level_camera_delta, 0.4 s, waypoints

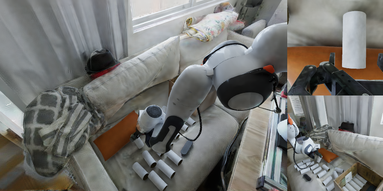R -90 811 457, -32 93 17, -66 -8 -75, 73. Camera 1071, -4 70 71, 100 6 0

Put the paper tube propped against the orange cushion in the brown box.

R486534505500500502460
